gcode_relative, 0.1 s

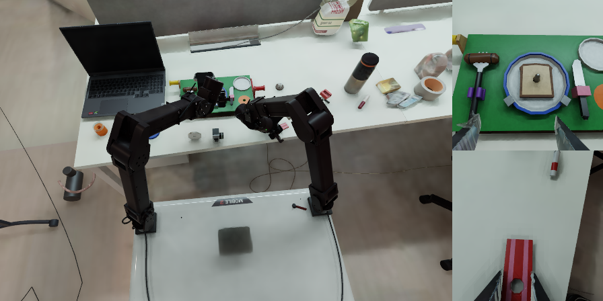R 339 -227 11, 26 -68 -69, -93 -36 1, 26. L 441 58 120, 75 -2 -67, -2 -100 0, 70. Camera -198 31 886, 46 -3 -89, -10 -100 -2

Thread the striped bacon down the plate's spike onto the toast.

T1 G91 G1 X0.5 Y2.2 Z8.2 A0.7 B0.1 C0.8 S0.0
T2 G91 G1 X-12.9 Y5.3 Z2.3 A-0.1 B-0.5 C-0.2 S73.4
